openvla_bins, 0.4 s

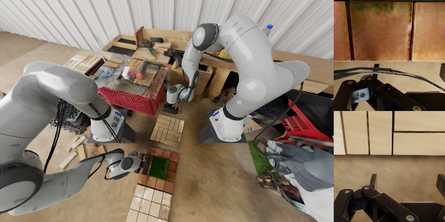R 42 13 993, -1 51 86, -96 -26 14, 88. L -223 473 848, 4 49 87, -23 85 -47, 88. Camera 987, 0 -48 -88

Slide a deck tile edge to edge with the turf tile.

129 145 166 128 128 128 255 122 101 82 128 128 128 255
